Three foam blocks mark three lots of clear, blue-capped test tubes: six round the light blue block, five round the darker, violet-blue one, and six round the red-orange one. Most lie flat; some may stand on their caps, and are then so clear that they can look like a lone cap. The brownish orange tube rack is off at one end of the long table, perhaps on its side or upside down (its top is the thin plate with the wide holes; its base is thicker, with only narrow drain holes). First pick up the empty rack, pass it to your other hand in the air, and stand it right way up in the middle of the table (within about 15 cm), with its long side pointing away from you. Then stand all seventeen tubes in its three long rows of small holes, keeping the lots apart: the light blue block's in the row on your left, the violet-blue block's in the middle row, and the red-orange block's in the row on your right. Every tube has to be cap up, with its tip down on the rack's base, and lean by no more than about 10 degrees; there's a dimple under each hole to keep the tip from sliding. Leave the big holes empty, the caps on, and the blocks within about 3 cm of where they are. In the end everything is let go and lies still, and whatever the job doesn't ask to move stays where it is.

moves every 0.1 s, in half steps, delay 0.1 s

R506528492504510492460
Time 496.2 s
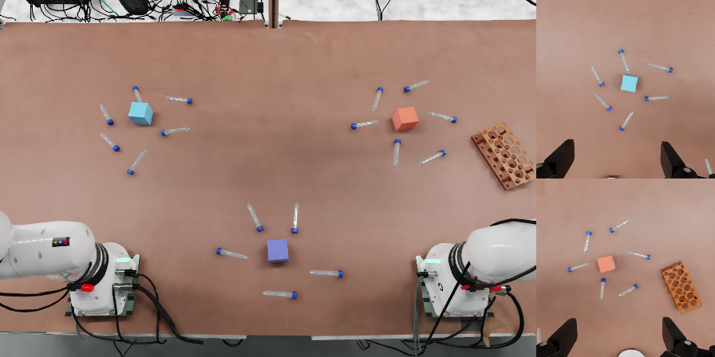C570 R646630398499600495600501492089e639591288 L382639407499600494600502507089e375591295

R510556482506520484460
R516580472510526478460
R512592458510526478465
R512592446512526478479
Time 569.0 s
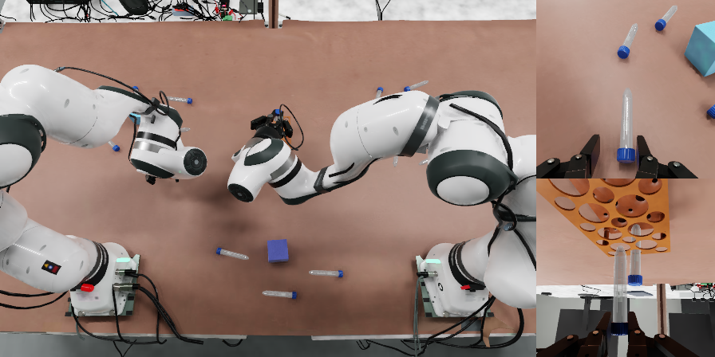C570 R508722387526542587404505526020e583622309 L400754356441575530547502588042e394598306

R490506506506498506490 L506524510e528516516
R492512504504498506490 L504522504
R494514502 L504518502
R494516502 L502510500
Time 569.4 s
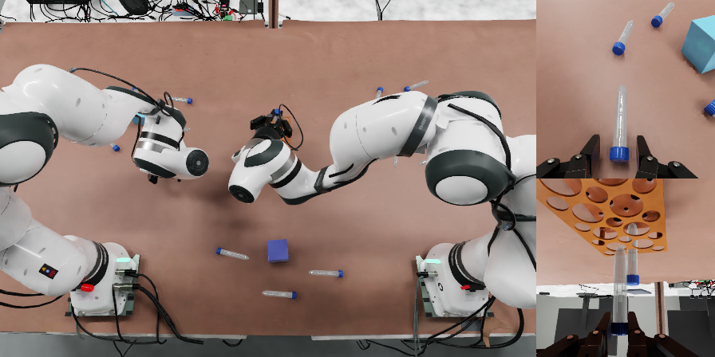C570 R507722388525540588403503526020e583623309 L401757358441575531548501588042e397600308

R494516502 L500504502
R494518504 L498500502
R492518504 L498498502
R492522504
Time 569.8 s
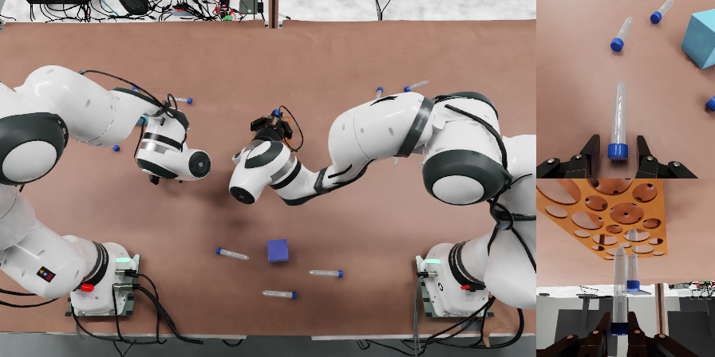C570 R507724388525540588403503526020e582624309 L401759358440574531548502588042e399601309

R492526504
R494534502 L500496498
R494540502 L500496498
R494536502 L500496498
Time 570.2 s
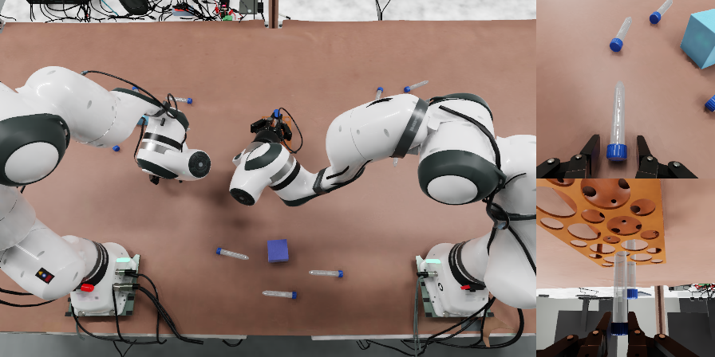C570 R507728388525540588403503526020e581626310 L401759358441574531548502588042e400601309

R494532504 L500496498
R492526504 L500496498
R492524504 L498496498
R492522502 L498496498
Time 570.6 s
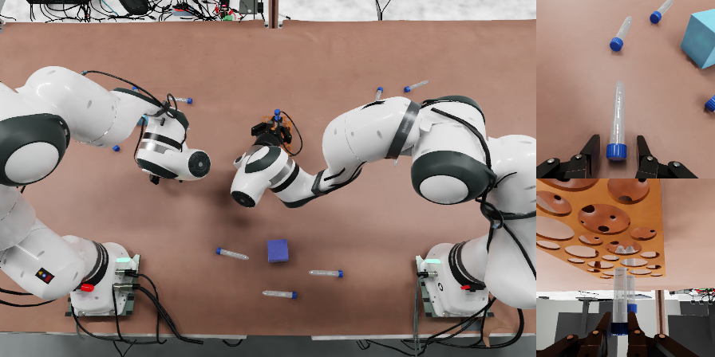C570 R507732388525540588403503526020e579628311 L401759358441574531548501588042e400601309

R492522502 L498496496
R492522502 L500496496e508496486
R492518502 L500496496
R494512504 L500496494
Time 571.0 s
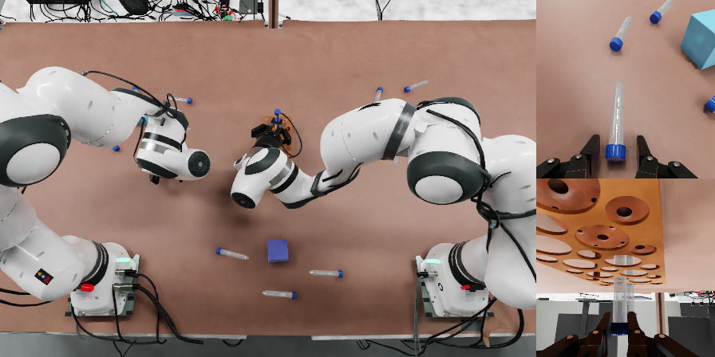C570 R507735388525540588403503526020e579630311 L401759359441574532548501588042e400601308

R494508504 L498496492
R494504504502498502514 L496496492498498500460
R492502502502498502509 L494496496498498500460
R492502502502498502509 L496494498498500500460
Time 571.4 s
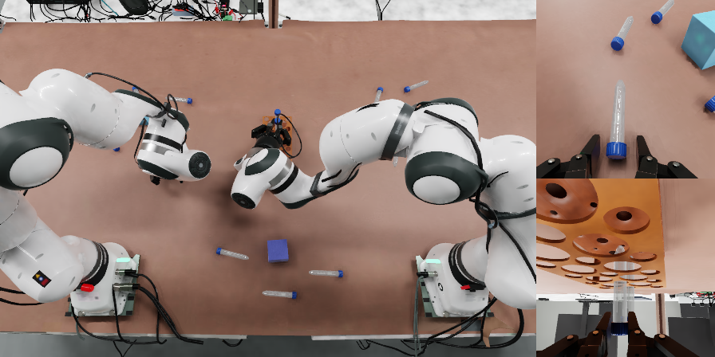C570 R507736388525540588403503526024e578631311 L402759358441574531547500588034e401601308

R494504500 L498496500498502500473
R498504500 L500496500498502500479
L500498500498504500479
L500500500498504502479
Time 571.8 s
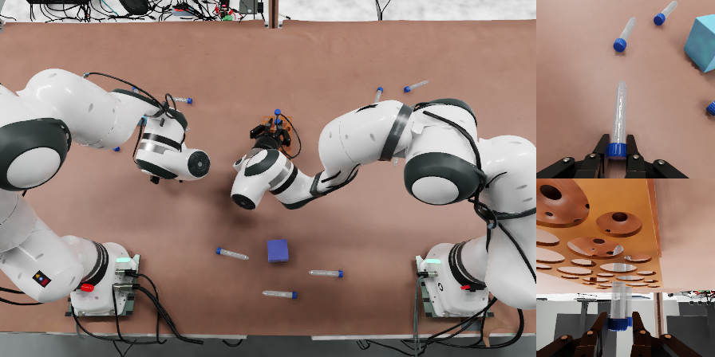C570 R506736388524539589403502525029e578631311 L401758358441574531546499589021e401601307

hold
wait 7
R500472500 L500484502
R500446500 L500466502
R494444488492498492513 L514450512492496500490
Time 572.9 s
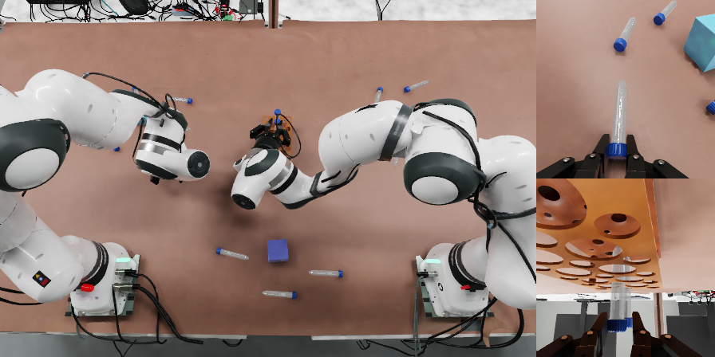C570 R506736388524539589403502525029e578631311 L401758358441574531546499589021e401600306

R490450472482498482513 L526438518486490498490
R484462448470496472512 L546430528478484494490
R478474432462496466500 L560432534474482490490
R474484422458494462500 L570440536470482486490
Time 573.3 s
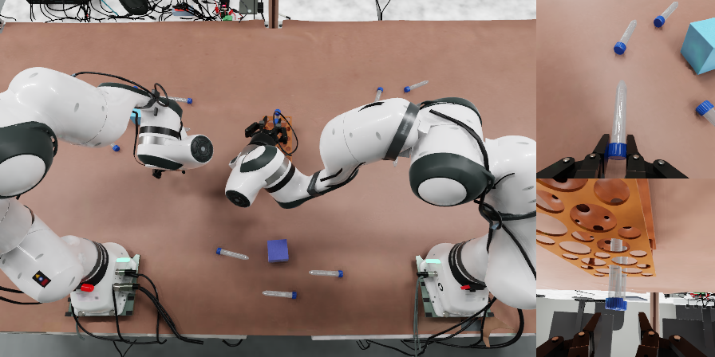C570 R503731386525543587403509523042e579629310 L406751359441578522541505591020e398598303

R474488420456492460500 L574448534468482484490
R475492416456490460500 L578458530466484480490
R473498414454488462500 L582466528466484478490
R471506412454486464500 L586472527466486476490
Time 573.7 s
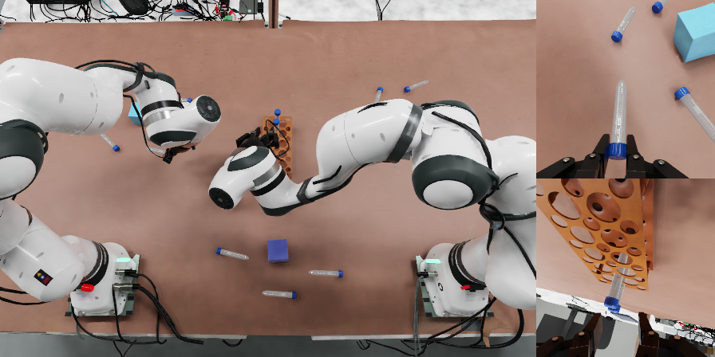C570 R497729375528555579405529513042e578628308 L417743363448585505533515593020e396597302

R469514410452486464500 L588478527466488474490
R467520408452484466500 L594486527466490470490
R465524406452482466500 L598492527466492468490
R465526404450480468500 L600496529468494466490
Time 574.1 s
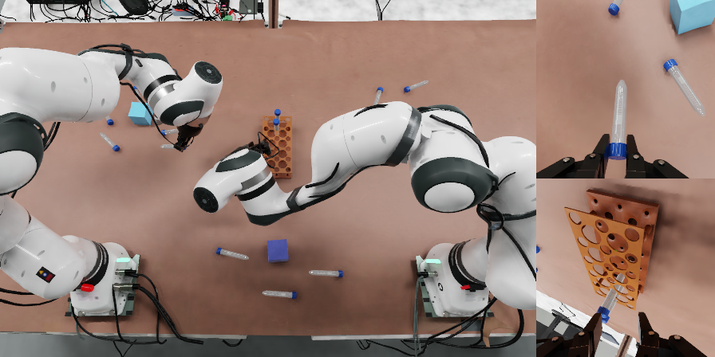C570 R492729363530566569410543497042e576630307 L430737366461592489530524592020e396598304

R465526402450478470500 L600496531470494466490
R465526400450478472500 L602494533472496464490
R465524398450476474500 L602490535474496462490
R476518424460484478500 L574496530480498472490
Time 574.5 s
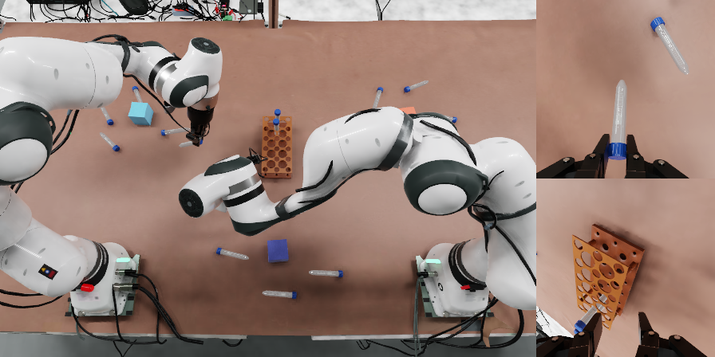C570 R485733350531576558417551477042e574633306 L444735369478595477533529590020e396600309

R476518422460482480500 L572494530480498472490
R475520416458480480500 L578490530480498468490
R482516428464482484500 L568492526482500472490
R480516420462480484500 L570490532484500470490
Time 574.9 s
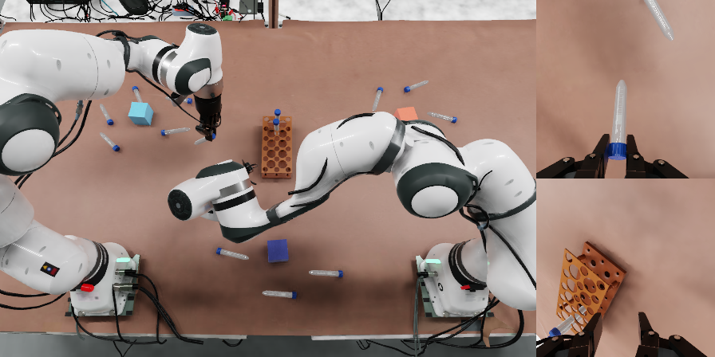C570 R481736340531582549424552461042e571637306 L454732372492595471536530588020e397602313

R477516412458478484500 L578486534484500466490
R482512424464482486500 L566490530484500470490
R480514418462478486500 L568486534486500468490
R475516412458476486500 L574482538486500464490
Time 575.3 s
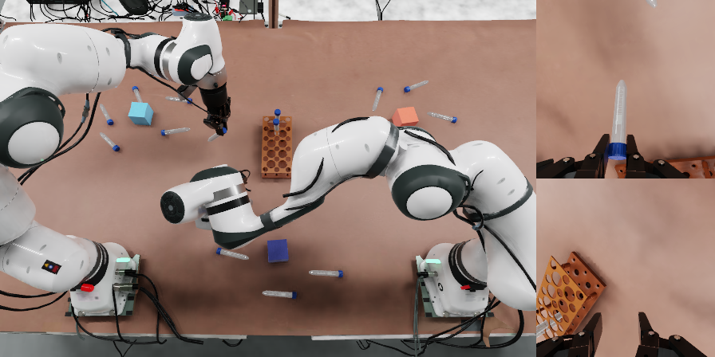C570 R476739331530587540431549446042e569641305 L463730375505594467540529587021e397604316

R482512424464478488500 L564486534488500470490
R480512418462476488500 L566482540488500466490
R477514410458474488500 L572476542488500462490
R484510420464478490500 L562480538490500468490
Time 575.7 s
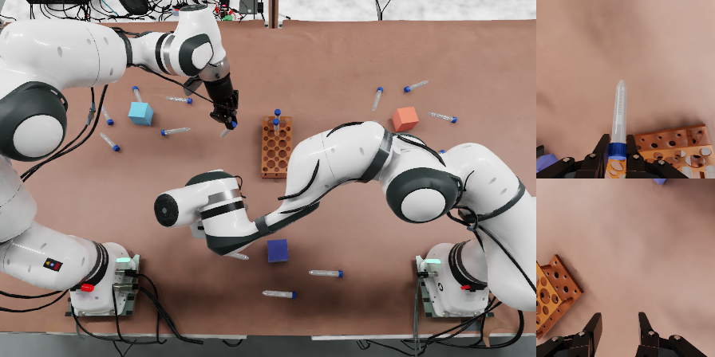C570 R472741321528591531439542433042e567644304 L472726379518591464544525586021e396606319

R479510414462476492500e484526486 L562476544490502466490
R477512408460472492500 L568472548492502462490
R482506420464476494500 L560476542492500466490
R475508414462474496500 L560472546494500464490
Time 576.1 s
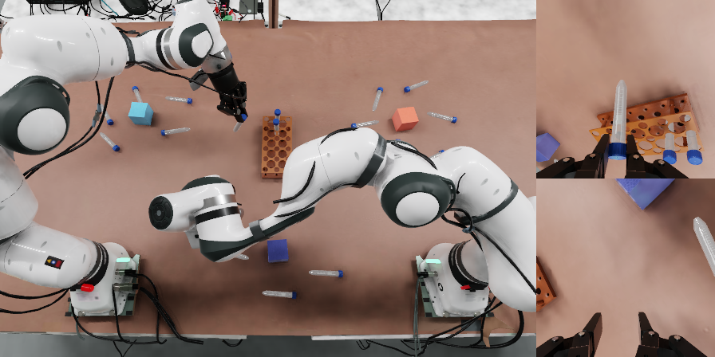C570 R469744311528594522449534421042e565648302 L481722383531587462548520586021e395608322

R471510408458472498500 L562468550494500460490
R476508420462474498500 L554472546494500466490
R476508422464476500500 L550472548496500466490
R478508424466476500500 L546474546496500468490
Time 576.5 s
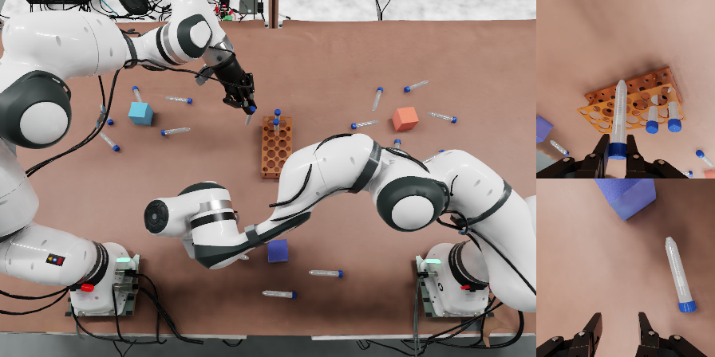C570 R466746301526596513459523412042e564651300 L488717387543582461550514585021e395611325

R480506426466478500500 L542474544496500470490
R482502432470480500500 L538478542496498472490
R488498448476486500500 L528486534496498478490
R490496454478486500500 L524486532496498480490
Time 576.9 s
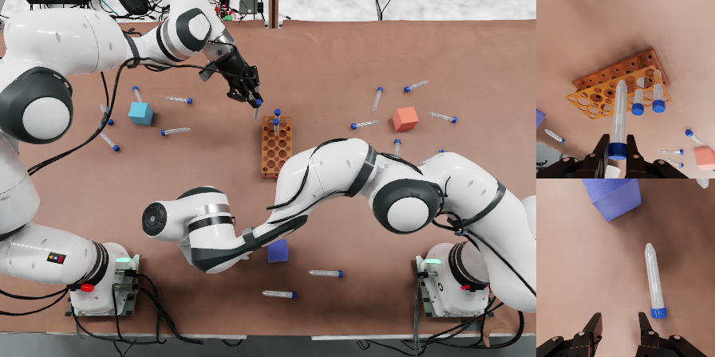C570 R463748294525597506467514407042e563654299 L493714390551577461552509585021e394613328

R492494456478488500500 L522486532498498480490
R492492458478488500500 L522486532498498480490
R492492458478488500500 L520486532498498480490
R492492458478488500500 L520488534498498482490
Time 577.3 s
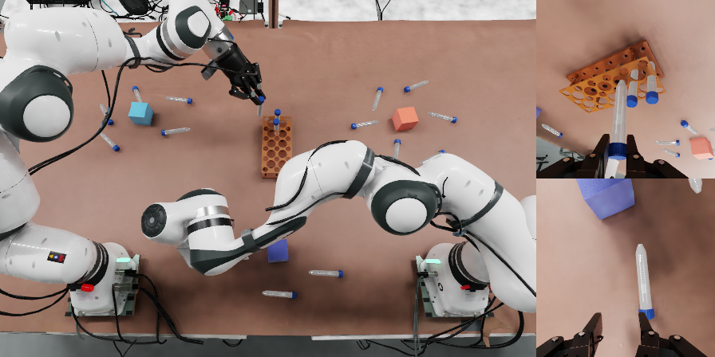C570 R462749291524597503471510405042e562655299 L495712392555574461552506585021e393613329

R492494456478488500500 L520488534498498482490e498524522
R494494458480488500500 L520488534498498482490
R496492464482492498500 L516492530498498484490
R498490470484494498500e498518504 L510498528498498488490
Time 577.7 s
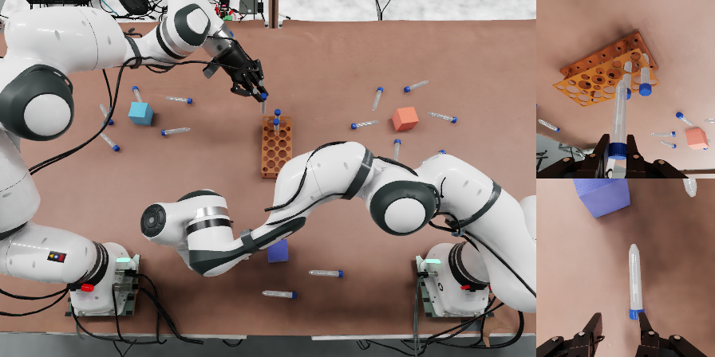C570 R461750288523597500475506403042e562656299 L497710393558572462552503585021e393614329

R498488474486494498500e498516504 L506500524498498490490
R500488478486494498500 L506502524498498492490
R504490486488494498500 L504502524498498492490
R504490496492496498500 L504502524498498492490
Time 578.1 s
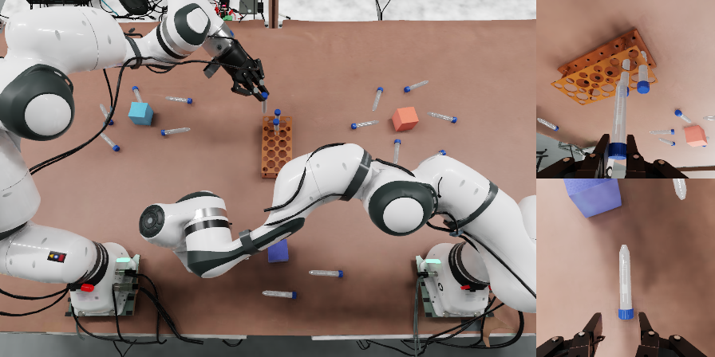C570 R460749285523597497476502403042e561657298 L497710394559571462552503585021e393614330

R504492500 L504502522498498492490
R504496500 L502502516498500494490
L500500508
hold
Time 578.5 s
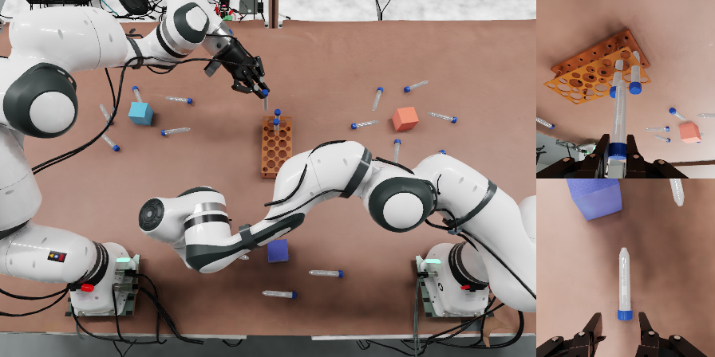C570 R460748285524597494477499403042e562658299 L498710397562569462551501586021e393616332

L500494496
L500494494
L500496494
L500496494
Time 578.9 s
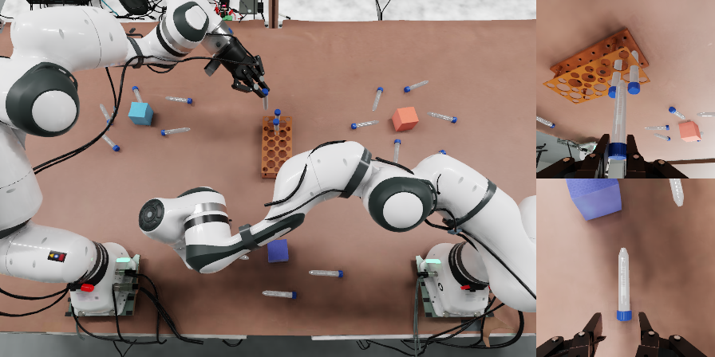C570 R460748284524597493477499403042e562658299 L498710397562568461552501586021e393617332

L500498494
L498498494
L498498496
L496500498
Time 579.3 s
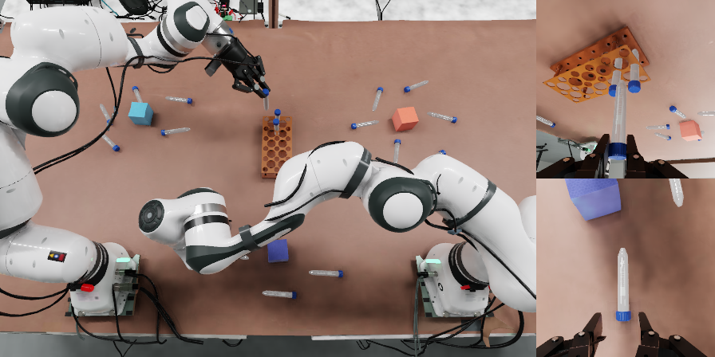C570 R460748284524597494477499403042e562658299 L498710397562568461552501585021e393617332

L496500498
L496500498
L496500498
L496500496
L498500496
R502516500 L496530500
R504534500 L496558504500500498490
R502534498 L498556508
R500540496500504502500 L502560514
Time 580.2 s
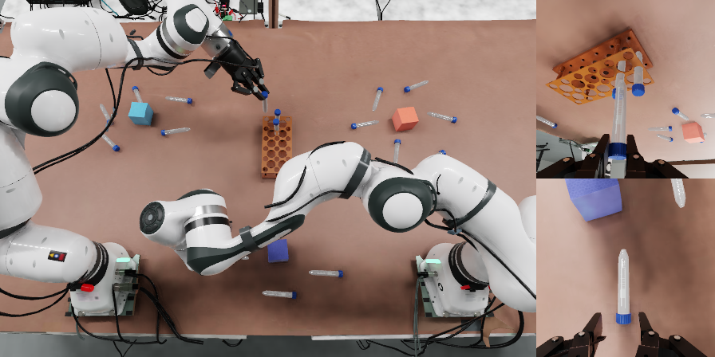C570 R461750284524597495478500402042e562659299 L497713396562568460552502585021e393617333

R500544494498506502500 L508558516
R498542494498506502500 L510548516
R498540496 L512540516
R496530498 L512530516
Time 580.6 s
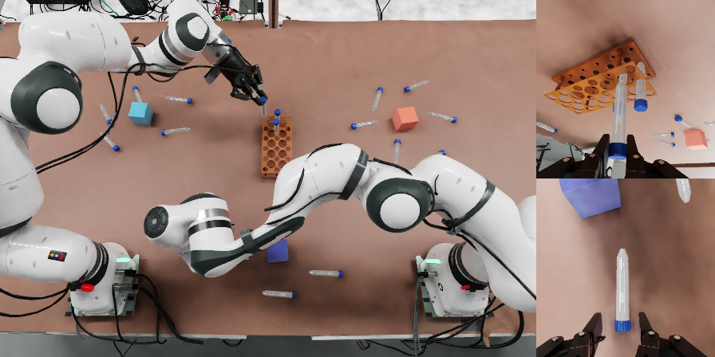C570 R462755284525597495478501403042e561660300 L496719395562568460553503585021e393620334

R496520498 L512522516
R494512498 L512518516
R494508498e502516510 L512516516
R494510498e502518510 L512516516
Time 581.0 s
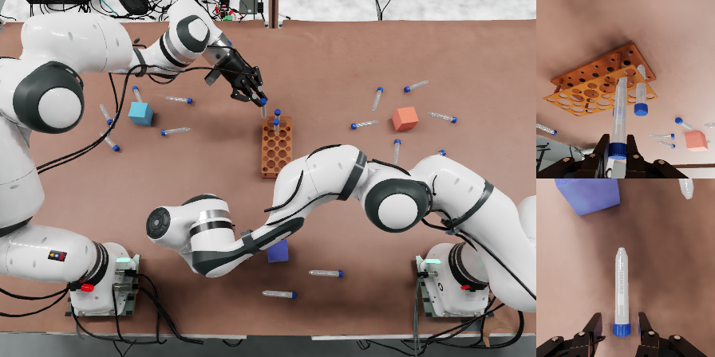C570 R462757284525597495478501403042e561661300 L496720396562568460553503585021e393620335

R496510494 L512516512
R500512492496504500500 L512516510
R502512496 L510514508
R500508498 L508514506
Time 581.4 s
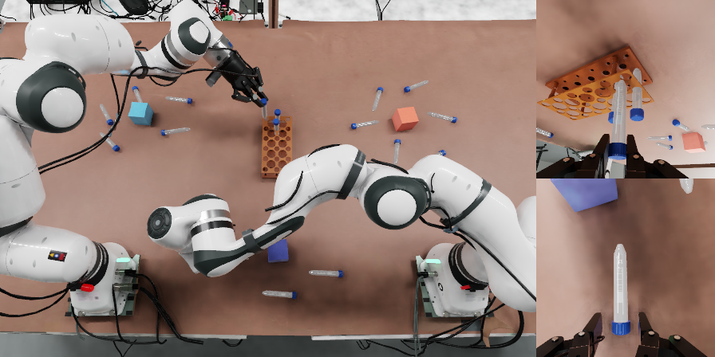C570 R462758283524597495476500403042e562663301 L497723397563567461552501585021e393622336

R498506498 L506514504
R496504498 L504514504
R496504498 L504514504
R496502498 L504516504
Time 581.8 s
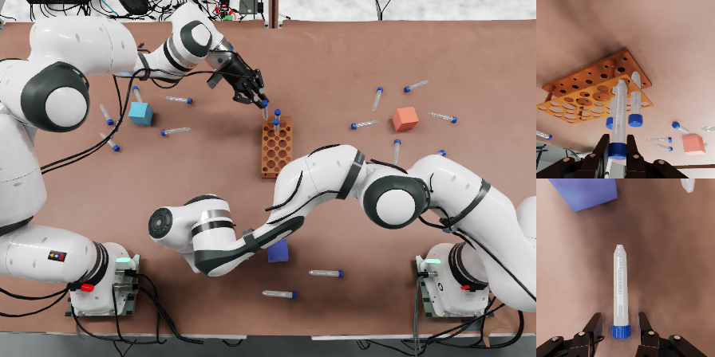C570 R462759283524597494476500403042e562663301 L497725397563567461552501585021e394623337

R496502498 L502520504
R496500498 L502528504
R494500498e500514504 L502532504
R496500498e500514504 L502528504
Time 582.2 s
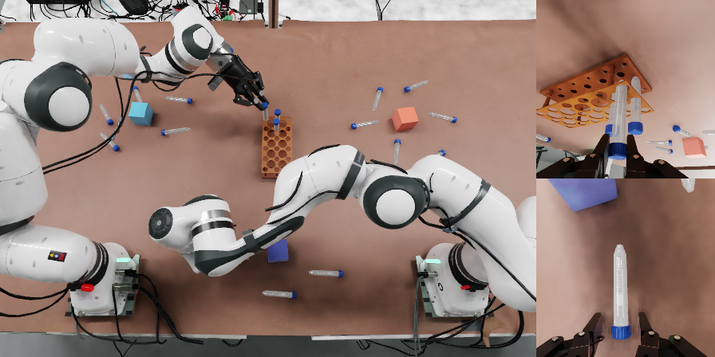C570 R462759284524597495476501403042e562664301 L497729397563567461552501585021e394625338

L502526504
R504502500 L502522504
R504500504 L502518504
R502498504 L502518504
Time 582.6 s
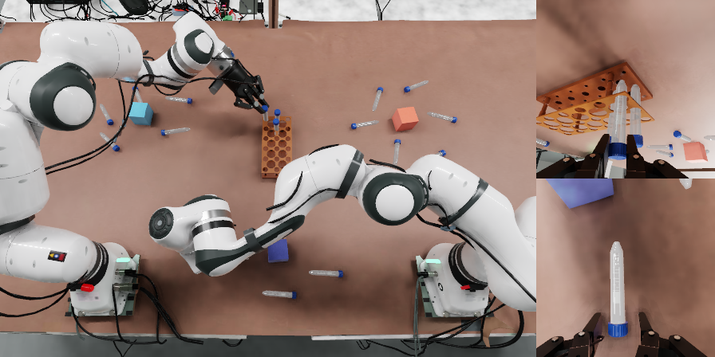C570 R461760283523597494476499403042e562665302 L497733397563567461552501586021e394627339

R500496502 L502518504
L502518504
L502514504
L500510504
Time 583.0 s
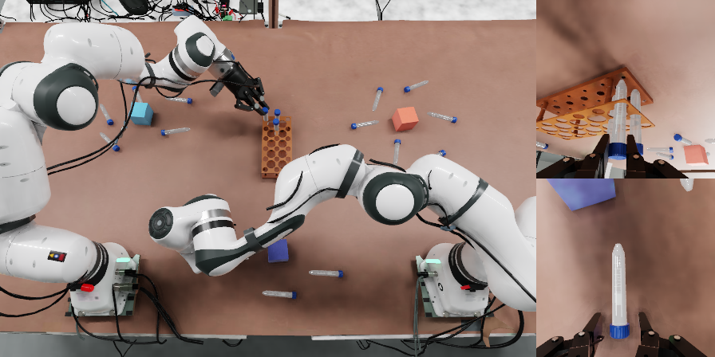C570 R462760283524597494476500403042e562665302 L498735397563567461552501586021e395628340

L500504504
R498502500500500500460 L500500504502500502514
R498502498500500500460 L500498504502500502508
R498502498500500500461 L500498504502500502508
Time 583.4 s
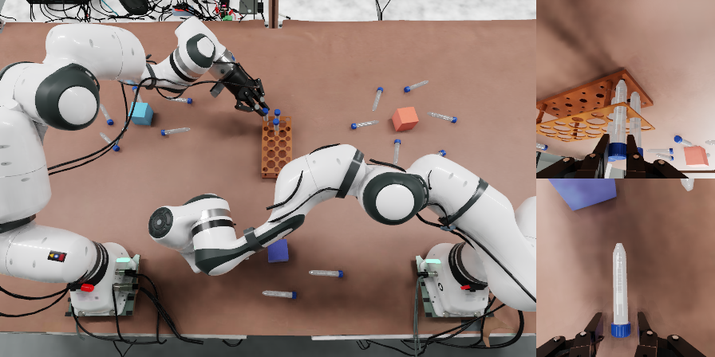C570 R462759284524597494476500403032e562665302 L498736397563567461552501586023e395629340

R498502498500500500476
R498500498500500500480
R500500498500500500480
R500500500500500500480
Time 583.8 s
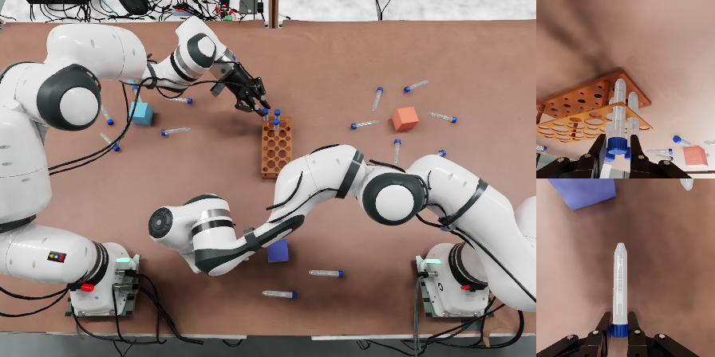C570 R461760283524597494476500403020e562665302 L498736397563567461552500586028e395629340

hold
hold
hold
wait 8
L498500496
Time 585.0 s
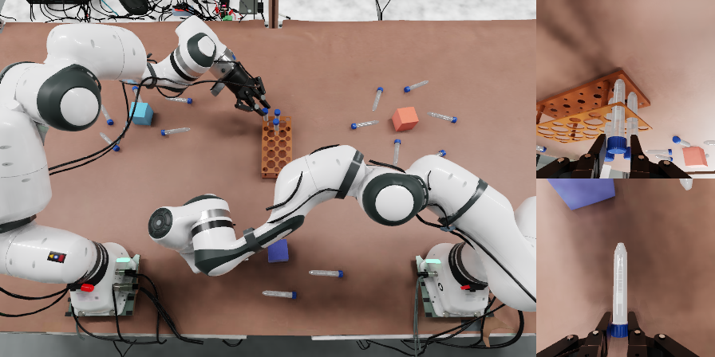C570 R461760283524597494476500403020e562665302 L498736398563568462552500586028e396629340

L498502496
L498502496
L498502496
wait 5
R500482500 L500472500
R500464500 L500446500
R506442510512510498490 L490436502502500512513
